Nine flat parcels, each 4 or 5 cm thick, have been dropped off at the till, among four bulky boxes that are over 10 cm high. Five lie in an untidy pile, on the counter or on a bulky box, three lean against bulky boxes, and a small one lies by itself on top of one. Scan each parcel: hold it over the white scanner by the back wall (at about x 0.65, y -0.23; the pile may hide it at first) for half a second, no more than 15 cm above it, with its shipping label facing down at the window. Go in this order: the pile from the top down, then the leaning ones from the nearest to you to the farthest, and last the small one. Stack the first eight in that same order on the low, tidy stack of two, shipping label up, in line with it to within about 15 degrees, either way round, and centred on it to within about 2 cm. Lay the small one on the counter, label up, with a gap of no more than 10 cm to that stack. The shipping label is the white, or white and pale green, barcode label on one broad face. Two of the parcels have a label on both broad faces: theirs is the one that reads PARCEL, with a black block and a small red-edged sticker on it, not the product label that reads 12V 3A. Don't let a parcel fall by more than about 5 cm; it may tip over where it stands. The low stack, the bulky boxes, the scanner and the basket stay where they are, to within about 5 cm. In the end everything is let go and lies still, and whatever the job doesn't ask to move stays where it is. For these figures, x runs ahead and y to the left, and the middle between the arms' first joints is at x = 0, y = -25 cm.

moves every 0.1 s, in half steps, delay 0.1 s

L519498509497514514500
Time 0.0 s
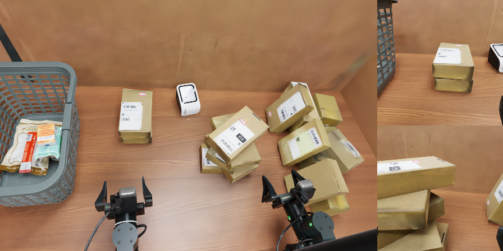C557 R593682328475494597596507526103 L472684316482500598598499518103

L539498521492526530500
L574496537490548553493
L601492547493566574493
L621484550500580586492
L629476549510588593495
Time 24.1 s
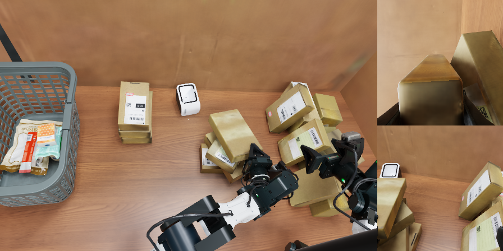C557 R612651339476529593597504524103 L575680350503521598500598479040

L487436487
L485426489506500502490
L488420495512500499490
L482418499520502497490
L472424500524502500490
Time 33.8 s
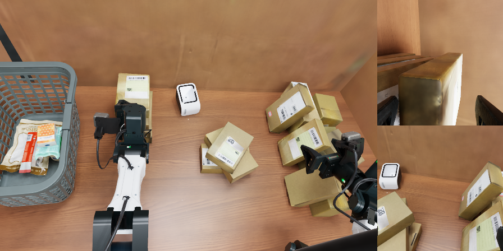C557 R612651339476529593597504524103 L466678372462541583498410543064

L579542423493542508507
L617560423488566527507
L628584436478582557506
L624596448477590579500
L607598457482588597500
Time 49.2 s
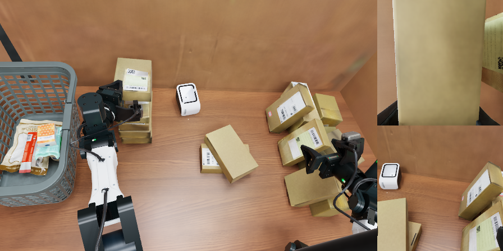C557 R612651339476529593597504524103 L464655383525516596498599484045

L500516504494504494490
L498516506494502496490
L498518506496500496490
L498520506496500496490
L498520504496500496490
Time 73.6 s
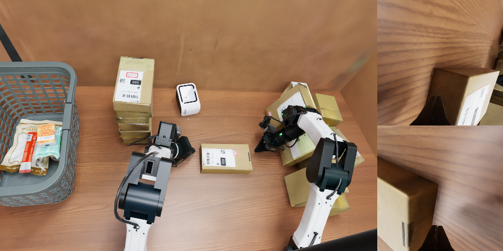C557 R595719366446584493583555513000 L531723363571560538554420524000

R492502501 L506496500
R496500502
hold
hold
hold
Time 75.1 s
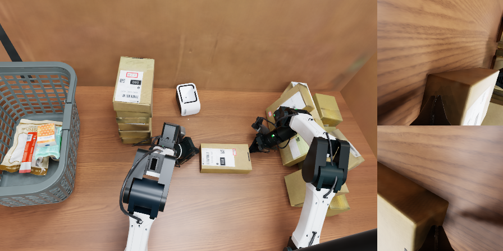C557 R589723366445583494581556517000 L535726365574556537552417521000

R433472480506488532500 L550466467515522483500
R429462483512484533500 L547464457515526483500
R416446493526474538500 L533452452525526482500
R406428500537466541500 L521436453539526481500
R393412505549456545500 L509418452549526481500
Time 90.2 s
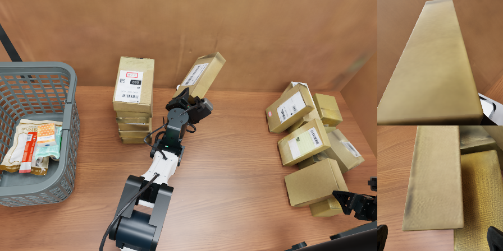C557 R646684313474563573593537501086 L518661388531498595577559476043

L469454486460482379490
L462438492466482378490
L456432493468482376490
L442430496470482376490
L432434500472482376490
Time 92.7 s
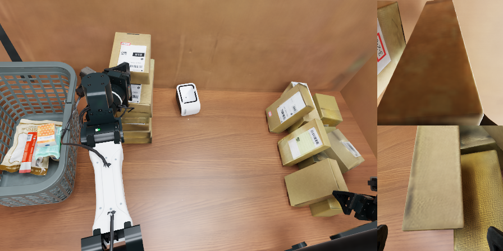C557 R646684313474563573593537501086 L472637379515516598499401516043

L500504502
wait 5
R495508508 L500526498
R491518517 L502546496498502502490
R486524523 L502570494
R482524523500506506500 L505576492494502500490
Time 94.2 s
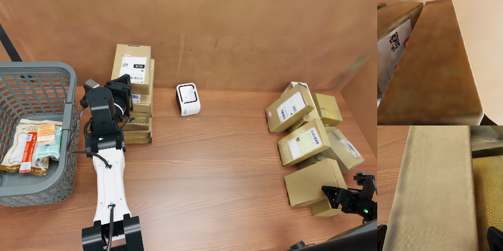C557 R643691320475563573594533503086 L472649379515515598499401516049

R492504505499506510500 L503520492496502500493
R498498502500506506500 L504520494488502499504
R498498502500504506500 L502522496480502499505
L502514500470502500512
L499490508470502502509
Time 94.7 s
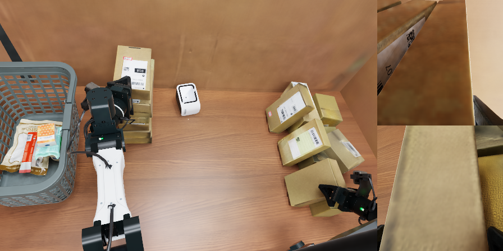C557 R642692321475563573593536501086 L472652378516524596497403524057

L499484512470502502510
L499490514468500502505
L501498512474500502500
L499498512480500505500
L499500508488500505500
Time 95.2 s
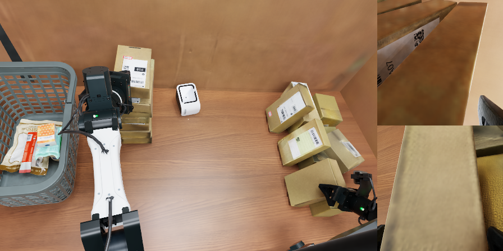C557 R642692321475563574593537500086 L472650379518545588496411546069

L500502506494500506500
L503506486
L504510468
L505510450
L508506436
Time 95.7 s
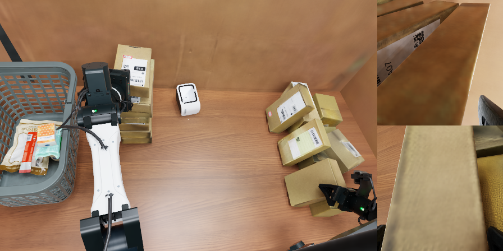C557 R641692322474563574593537500086 L471651379518548586497413549069

L508496432
L504498434
L503504452
L504510468
L503520480494500500500
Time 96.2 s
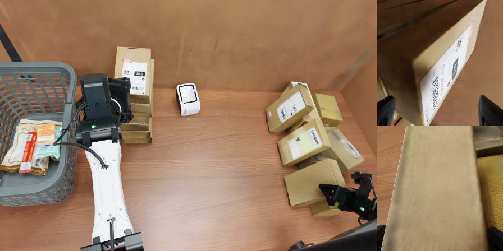C557 R641692322474563574593537500086 L472648370516546587498412547069

L503526484492500499500
L503522484492500499500
L503516486
L503514488
L501508492
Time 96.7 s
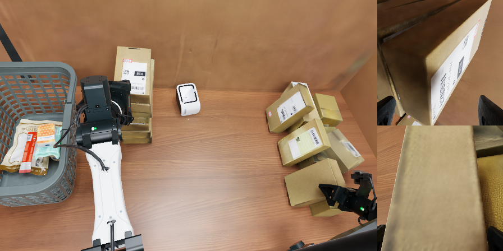C557 R641692322474563574593537500086 L473649368517547586498413548069

L500506494
L500504498
hold
hold
hold
R500502500500500500481
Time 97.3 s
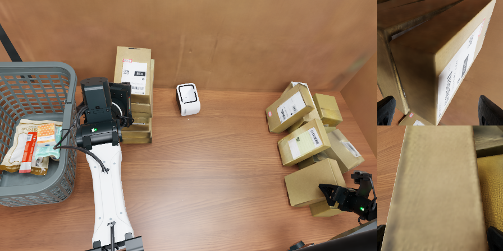C557 R641692322474563574593537500086 L473650367517548586498413549069

R500502502500500498481
R500502502500500500471
R500504502500500500480
R500504502500500498471
R500504504500500498480
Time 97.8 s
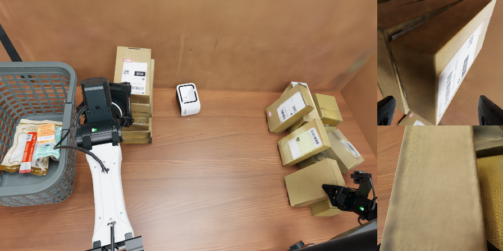C557 R641692322474563574593538501048 L473650367517548586498413549069

R498504502500500500460
R498502502500500500460
R490480501500500498460
R482456501
R472440494497506508490
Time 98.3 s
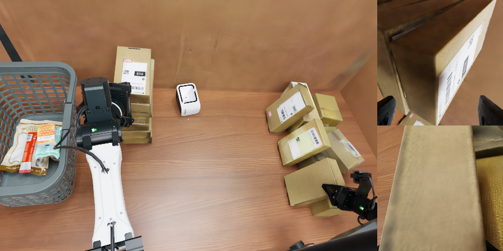C557 R640692322473563573592539500048 L473650367516549586498413550069

R474426492497514516490
R447412507507508516490
R413406518517500519490
R393416549527486514490 L519494489507510514500
R391430573533478514490 L535488478514520529500
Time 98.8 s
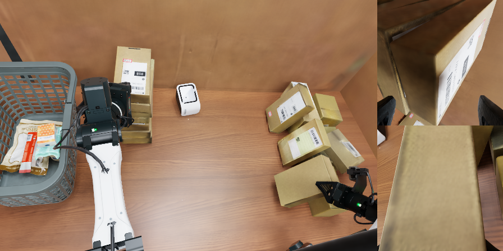C557 R627682321467562571588548499048 L473651367516549586498413550069

R398454582525480524490 L567486460526536556500
R403470574512486535490 L591482452537550577500
R413476572501492540490 L603498451540554591500
R417478573495494544490 L599514458542554599500
R421484575489496549490 L586534472541550605506
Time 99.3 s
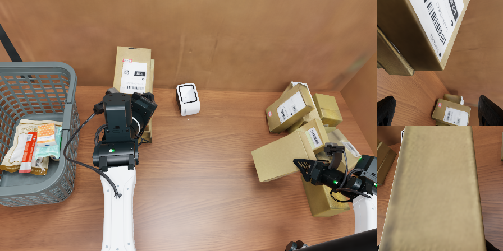C557 R609676339451548573583551523048 L488650359524540589542413528069

R423490573485496551490 L575542483545546607506
R423492573478498555490 L560544496547544609500
R423492575474498556490 L550544503549542611500
R421492579466498562490 L539544515551538614500
R420490585462498564490 L535546520551538614500
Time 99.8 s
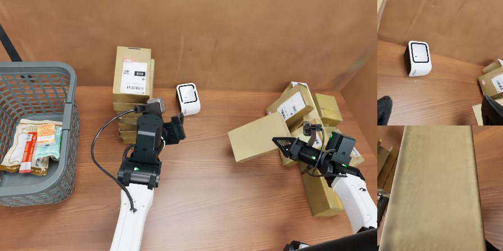C557 R593677357435536567565573523048 L503657357530530591588456485074

R420480593458496567490 L528552528551534614500
R419464603455494569490 L526564536549532615500
R415460611453490569490 L523572540548528617505
R408464612449486569490 L523574544548526617505
R404472616454482561490 L521574545548524617500
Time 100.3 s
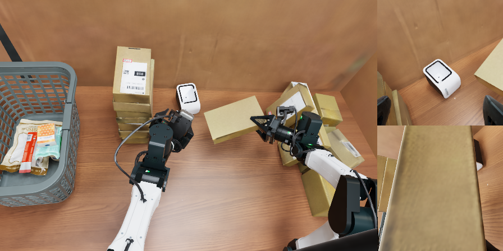C557 R575680378420523556530595504048 L509663364534517593588530462078

R404476620460480554490 L521578547548520617500
R404484622479482543490 L521580549550516618500
R404488622494484532490 L521584553552512618500
R406500616511488523490 L518592565555508616500
R410506614527492518490 L515600575557504612500
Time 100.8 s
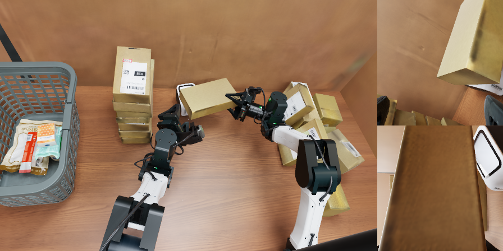C557 R554685403409506541502600491048 L514672375536504593540590481079

R430504590533498514490 L512600597554500588500
R451502569533504510490 L508584617556502562500
R481482545526508508490 L511544607540504535500
R500460534520512505490 L514520585519504519500
R510446527516510505490 L515490549511504509500
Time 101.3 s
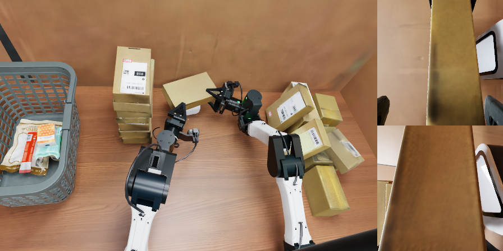C557 R540695415406496535496600503048 L516691394536490593496599512079

R511444523518510503490 L512484525510506503500
R509452519516508503490 L509494513506506500500
R509458517514508503490 L509500509504506500500
R509460515514506503490 L509500509504506498500
R509468515510506503490 L507502509
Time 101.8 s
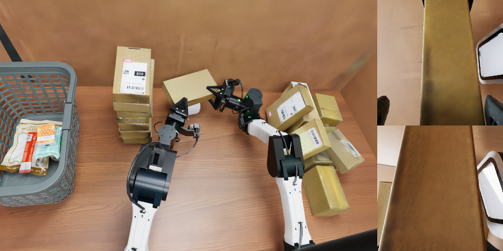C557 R540692417407493536495600506048 L518689397537488592493599516079

R507480510506506500490 L506504506
R506492506 L502504502
R502494504
R502496502
R502496500
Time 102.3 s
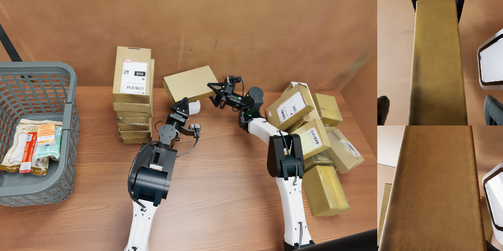C557 R540689418408491538495599510048 L519689398540487591494598517079

R500496498
R500496498
R500496498
hold
R500496498
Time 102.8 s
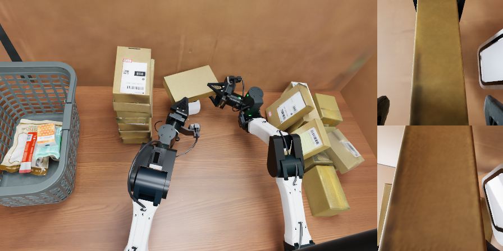C557 R540689418408491538495599510048 L518689398539486591495598517079

R500496498
R500496498
R500496498
R500496498 L507498516
R500496498 L514496533
R500496498 L519496543498500498500
R498496498 L523498546
R500494498 L525500544
R500494500 L525500542498498496500
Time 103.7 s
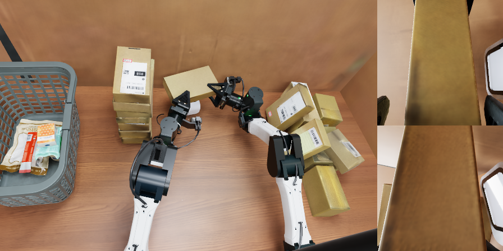C557 R540690418408492538495599510048 L520687406539485591495598518079

R500494500 L523502524
L517506509
L514508501
L514506501
L514506501
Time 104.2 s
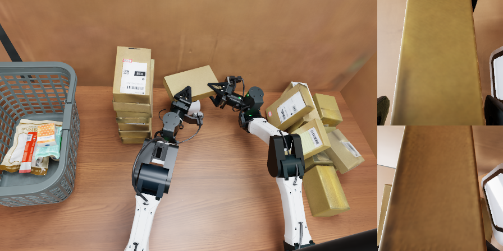C557 R541689418408492538495599510048 L521687410539484591497598519079

L514506499
L512506499
L508504499
L504502500
hold
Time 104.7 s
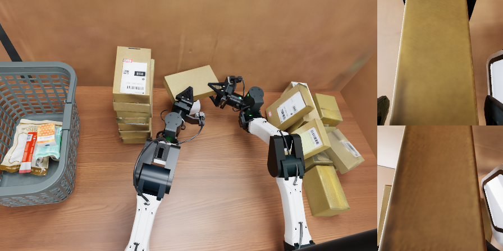C557 R541689418408492539495599510048 L523688410539485591497598517079

hold
hold
L500500502500500500485
L500500502500500500485
L500498502502500500475
L502494504502500500482
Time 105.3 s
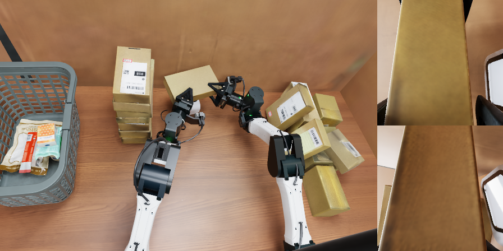C557 R541689418408492539495599510048 L523688410538486591497599516060

L502494504502502500473
L502496504502500502480
R496500496 L498498502500500502460
R494500496 L496498500500500502460
R496500494502496500514 L496498498500500502460
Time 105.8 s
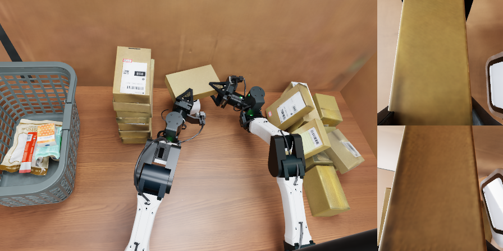C557 R542689419409492540495599509048 L523688411538486591497599517048

R498500494502496500505 L494498496
R498500494502496500520 L494498496
R502502496500500500513 L494494496
R529508490500500500520 L494494496
R557516486498504500512 L494494494
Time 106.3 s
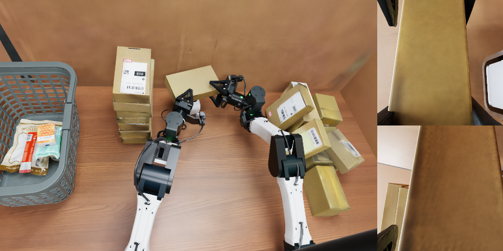C557 R542687417408491537495599512071 L523689411539487591497599515048

R586528474494502500506 L494494494
R614536469490504499500 L494496496
R635524463489516489500 L502480494498504504490
R643508457487528477500 L513462491495508508490
R644474445510540465500 L525422484486518495490
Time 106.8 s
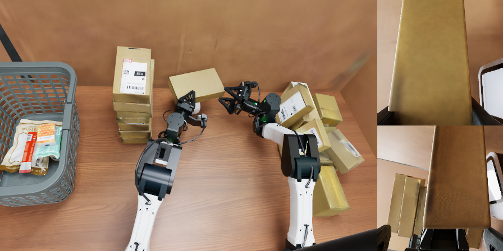C557 R558688410408495539498600509080 L526691410542491590497599512048

R640450439537546452500 L536368474483524479490
R634456437552548441495 L534316466479526451490
R634474441554552435495 L529294460472522430490
R638488441546554433494 L517302457462516413490
R640494441536556436500 L507314460454508403490
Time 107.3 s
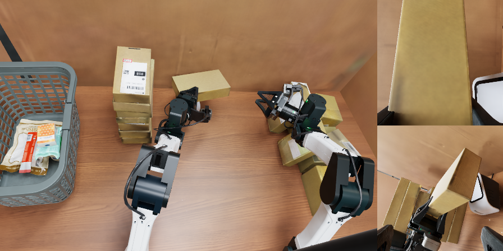C557 R584668394422507562529592527075 L528680406549509587512598483048

R642496437526554442500 L494314464453502393490
R643498433515554449500 L482308467451496389490
R643508429513548447500 L472306466451492385490
R643516425516542443500 L468308466451490385490
R642538417529532428494 L468316464451490385490
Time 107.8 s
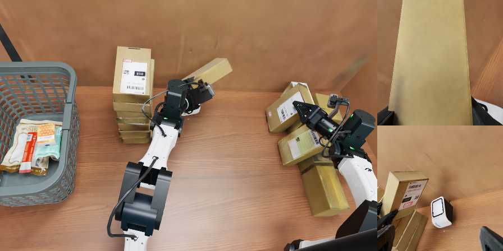C557 R610654376448513585566568530073 L523661401548517586564559452048

R638560411536524416494 L468326462451490385490
R625598404525520421495 L464338462449490384490
R607618401516516433500 L460346461449490384490
R586642405500520466500 L452356461449492384490
R574656411488526493500 L451362459451492385490
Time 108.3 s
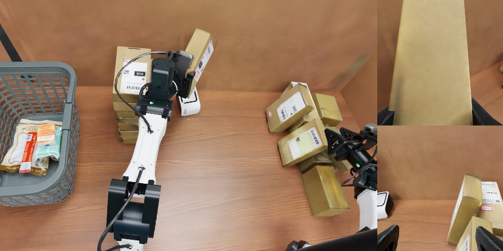C557 R636659356473510596595521525066 L512646398546522586589486456048

R554654441476528527500 L435368456449494386490
R540642471473528548500 L425372453447496386490
R521610509477520545500 L403378456451500395490
R514600531477516539500 L386394461452504401490
R512586527478514531500 L384428472461510417490
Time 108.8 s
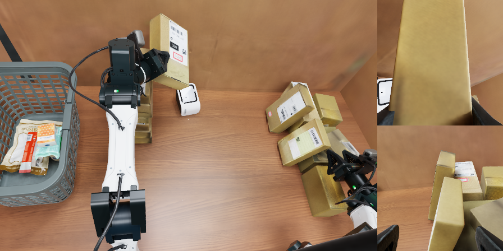C557 R644675348484511598596525513066 L490632393548522585560421487048

R509578513478512527500 L385464480465516430490
R512568503481514521500 L419492485473522448490
R510566501483512519500 L449496485484526463490
R510564501483510519500 L491484481497524478490
R508564499483508517500 L517470481505522488490
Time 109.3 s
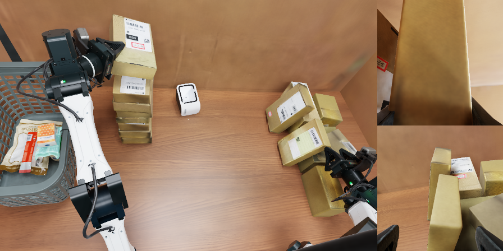C557 R644677351486513598595531510066 L465631391554522582527404508048

R506556498485508515500 L527464480508518495490
R502538498489506509500 L523466483508516497490
R500520500496502506500 L519472487506512496490
R500510500 L517472487506512498490
R500506500 L515478491506510498490
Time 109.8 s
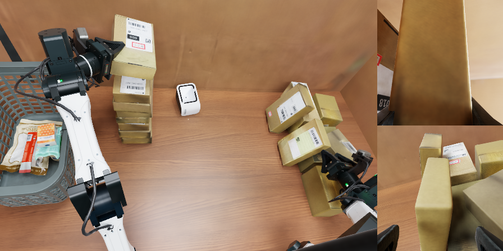C557 R645684351489519598593537504066 L466629390558519579525403505048

L510488495504508498490
L504500498
hold
L500502504
L500504504
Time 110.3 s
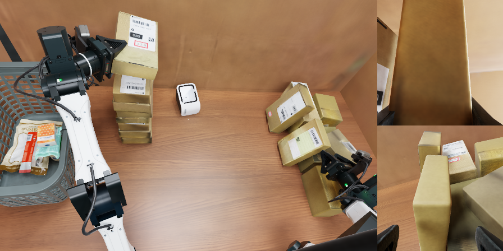C557 R645685351489519598593538503066 L468627389562517577524403502048

hold
hold
hold
hold
R495502516 L498516498498496502490
R492506532498502500500 L500532494498492502490
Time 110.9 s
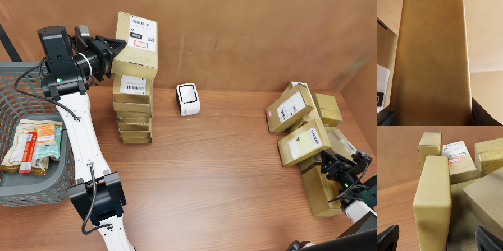C557 R645685351488518598593537504066 L468627389562517577524403502048

R487510547496504502508 L503554486496488502490
R492508554496508500508 L506550476498486504490
R502504554498510500508 L508524470500488504490
R508498555498512498500 L510504475504492504490
R515488541500512496500 L507496478502494502514
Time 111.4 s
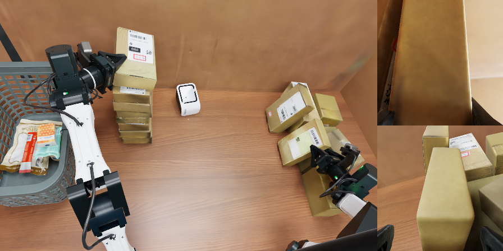C557 R640689359486521597592539505076 L467640389558518579524403505048

R518480527502510496500 L507498486
R521478517504508496500 L505498486498496502505
R517478515504506494500 L505500488498496502494
R515478513504506494500 L507500490497496512504
R515478513504506494500 L509500491497496522507
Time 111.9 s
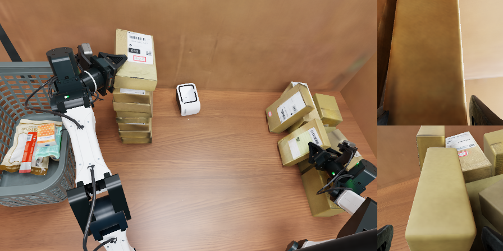C557 R641690361488522597592540503076 L467641388558518579524403505056

R511482511504504496500 L512492493500496538512
R506488506 L512490501503496552508
R502494504 L490492505507496547500
L467504510508496537500
L447520509502496524500
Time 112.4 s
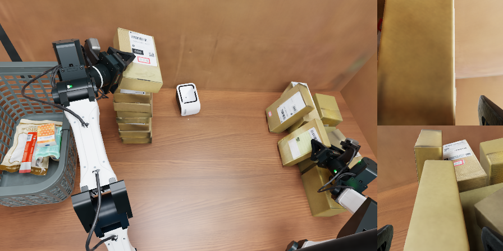C557 R642688363490520597593538502076 L471637385554531578541409508069

L431524506501496516500
L426520501501496512500
L432512496501498508500
L460508495502500506500
L480506497
